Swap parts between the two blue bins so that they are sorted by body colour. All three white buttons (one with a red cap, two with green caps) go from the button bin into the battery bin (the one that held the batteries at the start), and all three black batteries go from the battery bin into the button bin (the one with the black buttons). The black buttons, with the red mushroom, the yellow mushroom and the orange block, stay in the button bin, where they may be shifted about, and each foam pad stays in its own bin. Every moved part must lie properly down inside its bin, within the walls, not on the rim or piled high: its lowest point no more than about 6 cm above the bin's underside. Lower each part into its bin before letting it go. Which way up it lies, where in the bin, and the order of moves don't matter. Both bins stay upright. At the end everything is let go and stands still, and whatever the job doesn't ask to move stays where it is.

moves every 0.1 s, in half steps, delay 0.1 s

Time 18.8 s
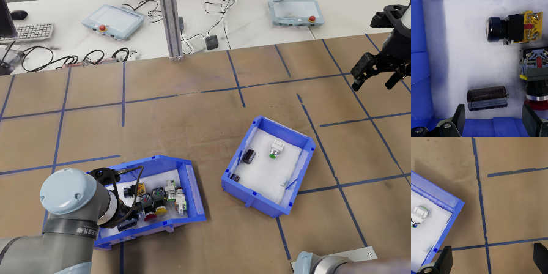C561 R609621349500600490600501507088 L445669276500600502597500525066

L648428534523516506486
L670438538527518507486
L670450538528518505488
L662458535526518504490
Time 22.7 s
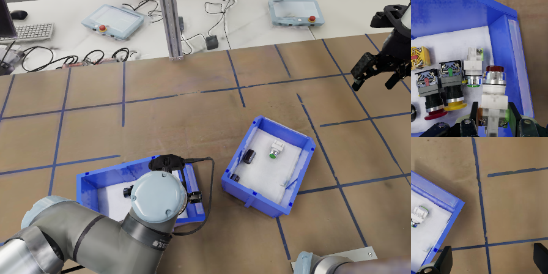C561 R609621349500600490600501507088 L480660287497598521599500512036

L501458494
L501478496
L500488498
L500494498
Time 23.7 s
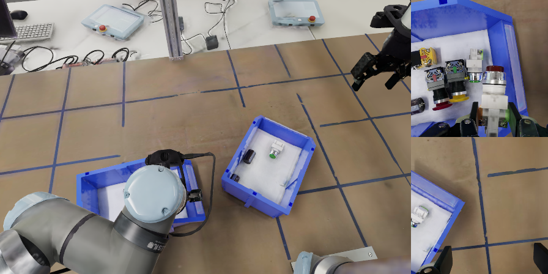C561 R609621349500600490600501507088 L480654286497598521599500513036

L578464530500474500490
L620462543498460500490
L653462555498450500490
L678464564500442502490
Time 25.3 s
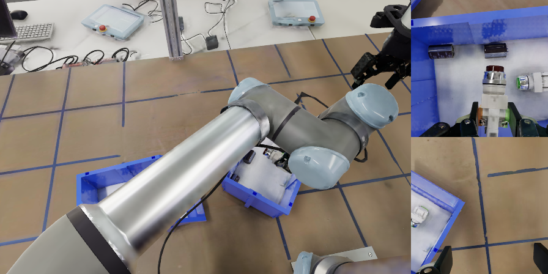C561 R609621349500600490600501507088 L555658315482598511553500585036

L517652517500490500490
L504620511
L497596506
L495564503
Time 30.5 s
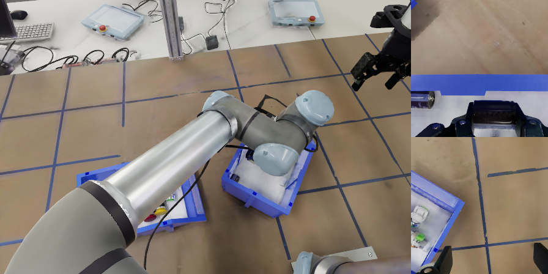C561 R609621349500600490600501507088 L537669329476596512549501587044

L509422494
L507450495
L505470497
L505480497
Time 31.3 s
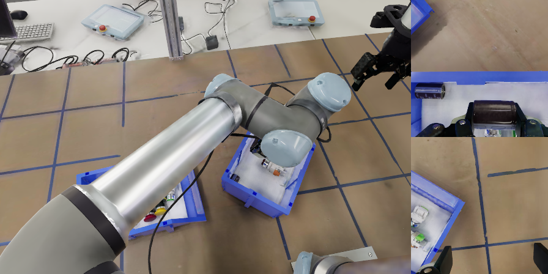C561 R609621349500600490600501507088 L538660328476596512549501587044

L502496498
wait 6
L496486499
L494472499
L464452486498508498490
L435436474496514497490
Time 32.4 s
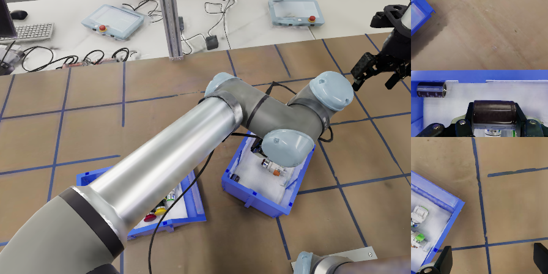C561 R609621349500600490600501507088 L538657328476596513550501587044

L386444454493526495490
L348456439491534492490
L320478426489540492490
L301498416488544490490
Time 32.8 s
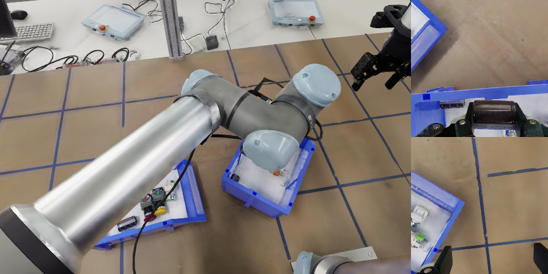C561 R609621349500600490600501507088 L524650322480597512559502581044

L294516413488546490490
L290528410488546490490
L289536408488546490490
L289542408488546490490
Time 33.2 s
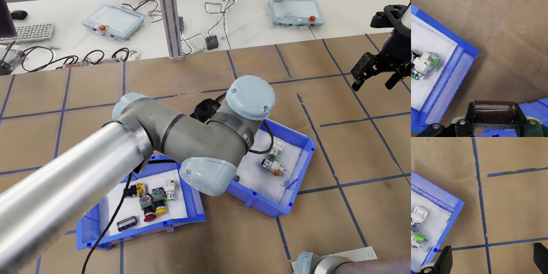C561 R609621349500600490600501507088 L500651312487599510573503568044

L289546406486546489490
L291548406486546489490
L293552407486546489490
L293556407488546490490
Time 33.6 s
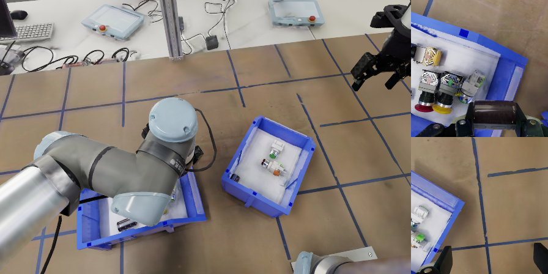C561 R609621349500600490600501507088 L474656301493600506585503552044

L299566410488546490490
L302574411488544490490
L335588424489538492490
L367598438491530492490
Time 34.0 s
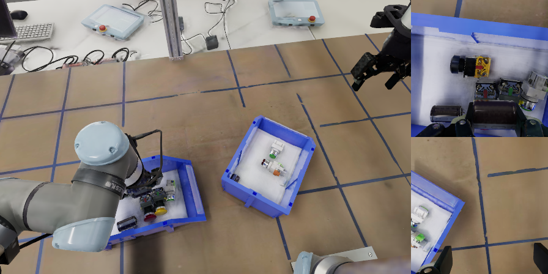C561 R609621349500600490600501507088 L450664291498600502594501535044

L412606458495520495490
L446612472496512497490
L470598485498506500490
L485584491
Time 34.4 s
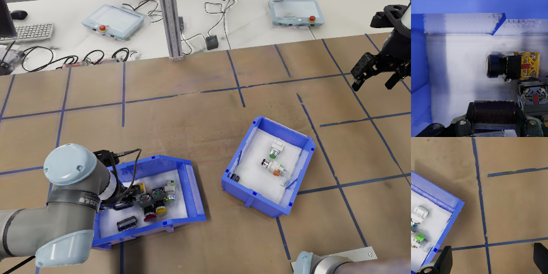C561 R609621349500600490600501507088 L440676286500600500596500527044

L493558495
L497536495
L497522495498500500514
L499514496498500500512
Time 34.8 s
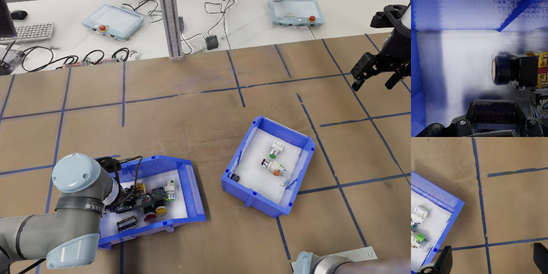C561 R609621349500600490600501507088 L439682286500600500596500527044

L498510498498500500512
L498508498498500500512
L498494498498500500511
L498480498
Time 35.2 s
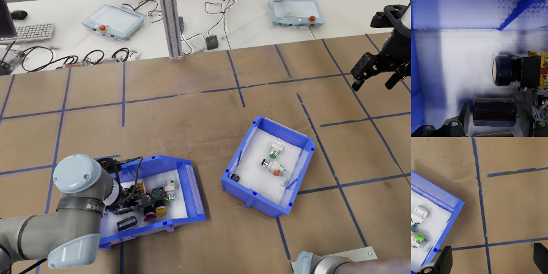C561 R609621349500600490600501507088 L439683286500600500596500526056

L502450498498506502500
L508422503498512502500
L521420508495530505500
L535424510490546508500
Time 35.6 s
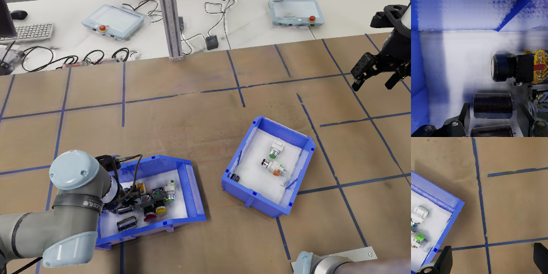C561 R609621349500600490600501507088 L439676286499600499597501523056

L552440517485568514506
L567454522481586517506
L579466526478600521509
L584474529476610522509
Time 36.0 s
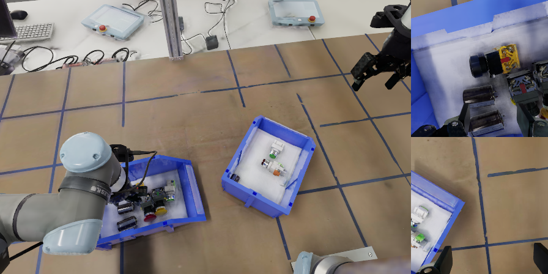C561 R609621349500600490600501507088 L446669288492600494600507494060

L588476532476614522508
L590478532474616522507
L592478532473618524507
L592480532473618524507
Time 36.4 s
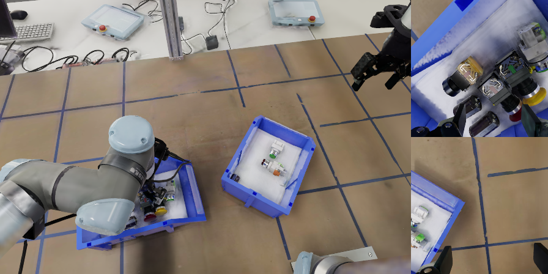C561 R609621349500600490600501507088 L457665292480597491584513448067

L591480534473618524507
L591480534473618524507
L586482531476608522507
L580484530478600521506
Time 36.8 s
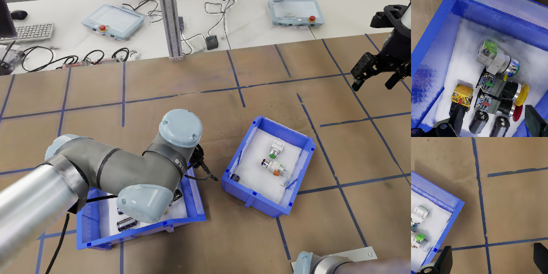C561 R609621349500600490600501507088 L468663296466594495548512413074

L563488523483580517500
L548492518486562512500
L530496511490540508500
L517500507493524505500
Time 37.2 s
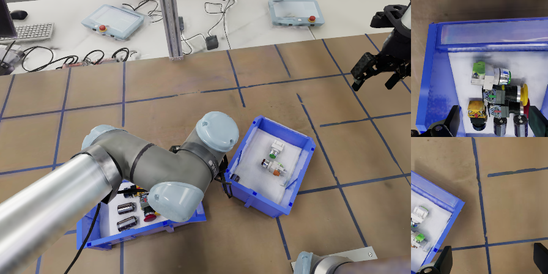C561 R609621349500600490600501507088 L475661299460592500517508402077

L508502503495512503500
L504504501498506502500
hold
hold
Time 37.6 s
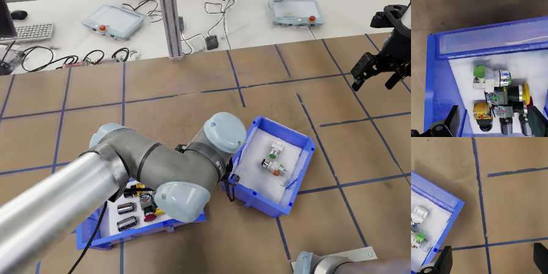C561 R609621349500600490600501507088 L476660299459591501512507401077

L500504500
L500504500
L498504500
L498504500
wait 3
L496514499
L494524501
L490548500
L484572501
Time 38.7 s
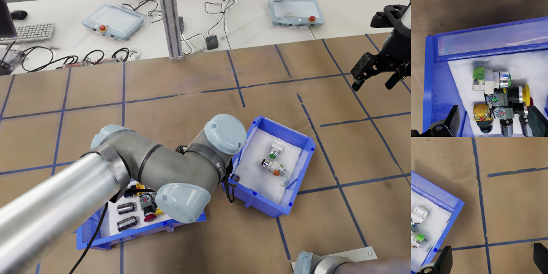C561 R609621349500600490600501507088 L476662299459591501511506401077

L480592500
L475606502498500500500
L473602501
L471596501
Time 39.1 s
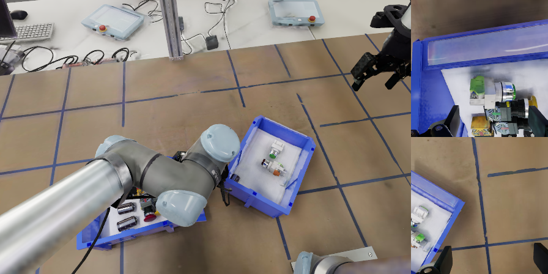C561 R609621349500600490600501507088 L473673299459591501511506401077

L474576499
L478560500
L484540499
L490524500
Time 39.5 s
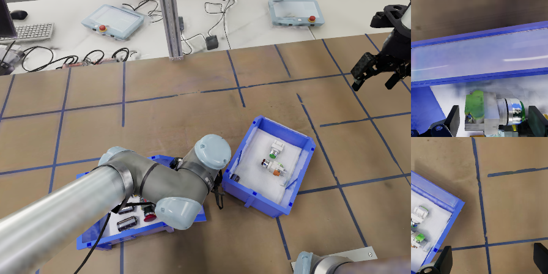C561 R609621349500600490600501507088 L471682299459591501511506401077

L494514501500498500460
L496508501500498500460
L496504501500498500460
L498504502
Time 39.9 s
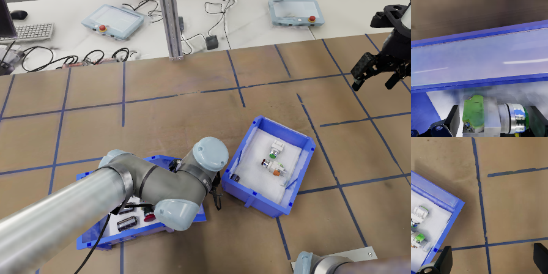C561 R609621349500600490600501507088 L470684299459591500511506401065

L498502500500500500460
L498500500500500500460
L504488501500500500460
L510476500
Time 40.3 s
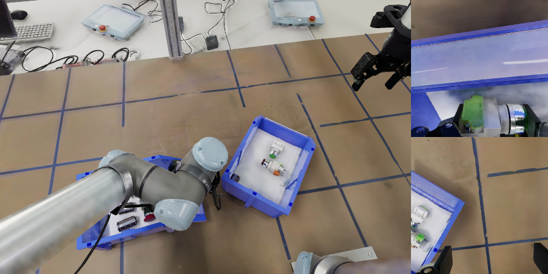C561 R609621349500600490600501507088 L470684299459591500511506401064

L520440500
L530406501
L534378502
L536362502
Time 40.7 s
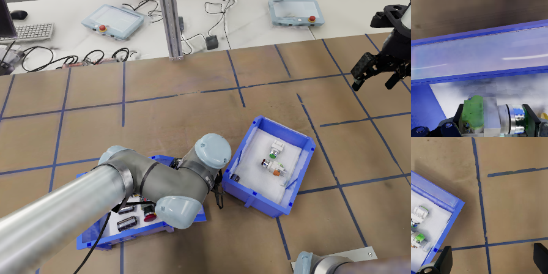C561 R609621349500600490600501507088 L472677299458591500511505401064

L530376501
L524396500
L516428499
L510454500
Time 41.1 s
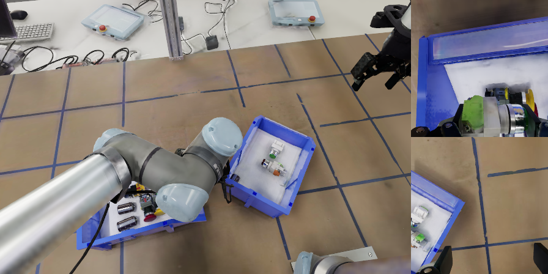C561 R609621349500600490600501507088 L475664299458591500511505401064

L506474499
L504484501
L504492501
L502496500
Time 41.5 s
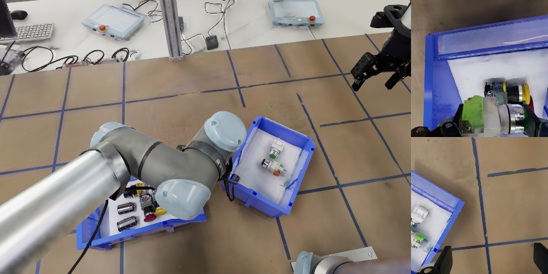C561 R609621349500600490600501507088 L476660299459591500511505401064

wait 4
L510492504500498500490
L517482505500494500490
L552470513501480496490
L584462521501468496490
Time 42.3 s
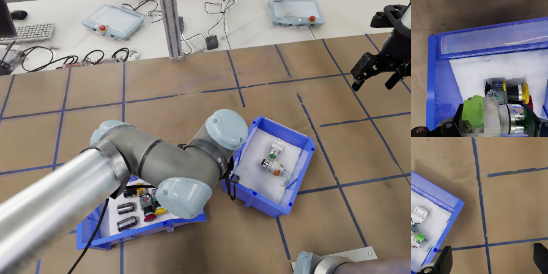C561 R609621349500600490600501507088 L478658300459591500513506401064

L628458533501452492490
L661456541502440490490
L687458547502432490490
L702462550502426488490
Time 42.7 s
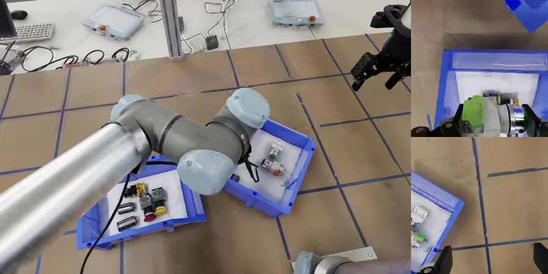C561 R609621349500600490600501507088 L493653304463593493533506406064

L710470551500422488490
L715480550500420488490
L713504548500420488490
L712526543502420488490
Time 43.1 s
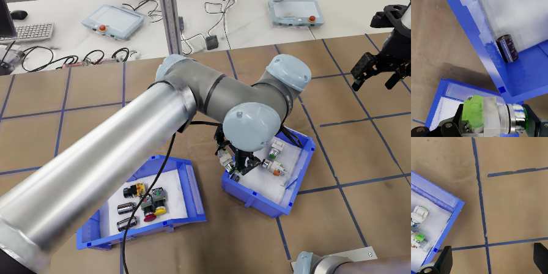C561 R609621349500600490600501507088 L519649310472595483562504422064

L686568531502428490490
L659602520501436492490
L611640503499452494490
L575666491499466496490
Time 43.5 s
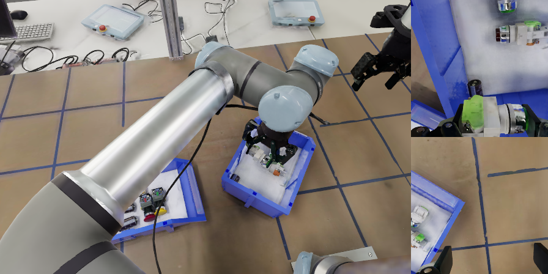C561 R609621349500600490600501507088 L541657314482596477582502443064

L540662483499480496490
L514654478500490498490
L501624480
L497596483
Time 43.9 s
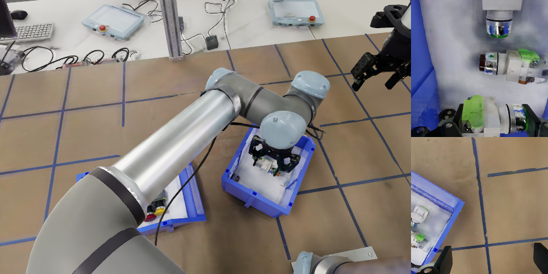C561 R609621349500600490600501507088 L545673313486596476587500450064

L496564487
L495540491
L497526493498500502514
L497518495498500502512
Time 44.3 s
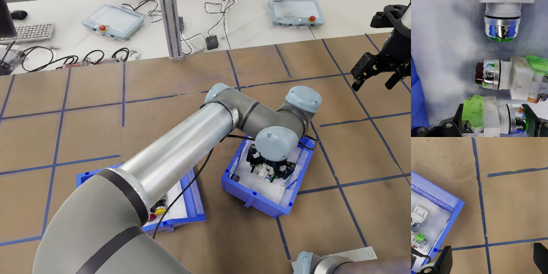C561 R609621349500600490600501507088 L545682311486596476587500450064

L498514498498500502512
L498510498498500502512
L498498498498500500511
L498484500
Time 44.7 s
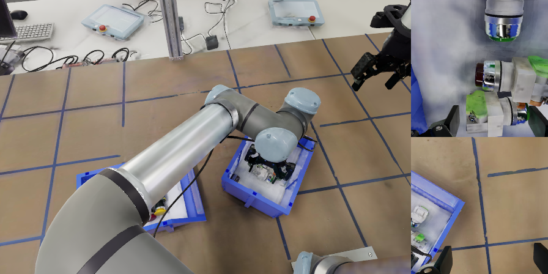C561 R609621349500600490600501507088 L545682311486596476587500450077

L494454497504498503500
L490424496507498505500
L477410492522498512489
L466408486533498518489
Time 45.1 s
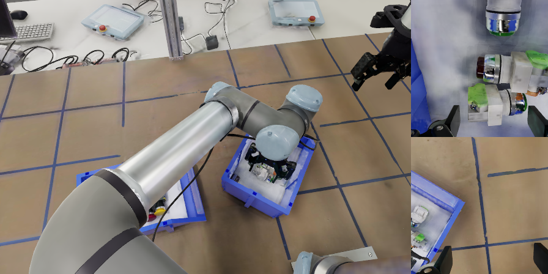C561 R609621349500600490600501507088 L544677311485596477587502451076

L449420479550498527475
L436432472561496533475
L432442470565496534475
L432450470565496534477
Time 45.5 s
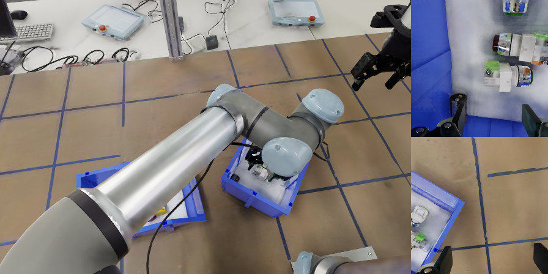C561 R609621349500600490600501507088 L538667308474596498586522454055

L443462476554498528485
L455470480543498522488
L470482487528498513495
L483490493517498509500
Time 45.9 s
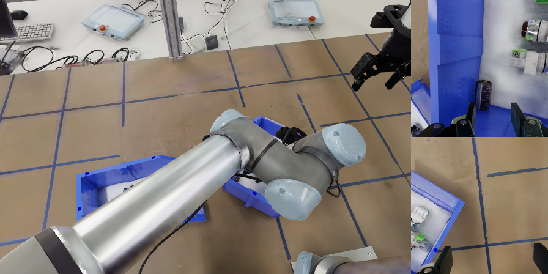C561 R609621349500600490600501507088 L532663305463591518583541462040

L490494496510500504500
L494498499
hold
hold
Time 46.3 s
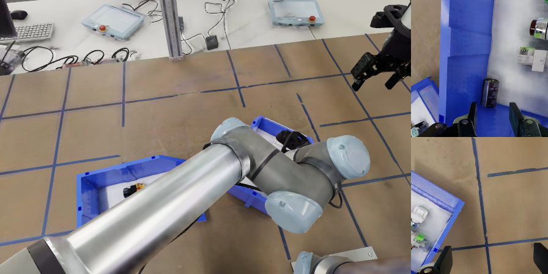C561 R609621349500600490600501507088 L531662305462590521583544464040

hold
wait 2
L498512502
L495524503
L489556506
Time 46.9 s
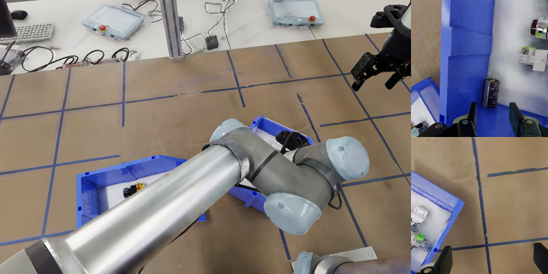C561 R609621349500600490600501507088 L530662305462590522582544464040

L484584509498498502500
L475600514
L473604516
L473590516
